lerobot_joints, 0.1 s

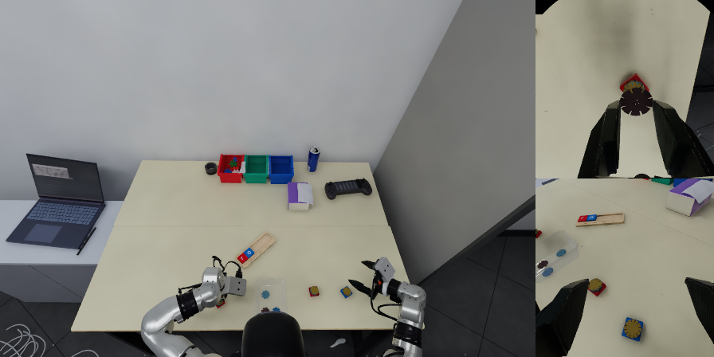R joints -11 -63 -23 17 32 27 78, 289 -289 157, 60 68 -41, 71 -69 -11, 84. L joints -70 67 -63 -29 1 62 -80, 254 161 87, 4 -3 -100, -100 7 -4, 27. Camera -48 17 1029, 65 -2 -76, -3 -100 0
{"right_j1.pos": -11.4, "right_j2.pos": -62.6, "right_j3.pos": -23.3, "right_j4.pos": 16.8, "right_j5.pos": 31.7, "right_j6.pos": 27.1, "right_j7.pos": 78.2, "right_grip.pos": 100, "left_j1.pos": -70.4, "left_j2.pos": 66.5, "left_j3.pos": -63.4, "left_j4.pos": -28.6, "left_j5.pos": 1.2, "left_j6.pos": 61.6, "left_j7.pos": -79.5, "left_grip.pos": 33}

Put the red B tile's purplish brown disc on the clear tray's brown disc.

{"right_j1.pos": -11.4, "right_j2.pos": -62.6, "right_j3.pos": -23.3, "right_j4.pos": 16.8, "right_j5.pos": 31.7, "right_j6.pos": 27.1, "right_j7.pos": 78.2, "right_grip.pos": 100, "left_j1.pos": -75.7, "left_j2.pos": 56.8, "left_j3.pos": -68.9, "left_j4.pos": -33.1, "left_j5.pos": 2.4, "left_j6.pos": 77.3, "left_j7.pos": -79.0, "left_grip.pos": 26}
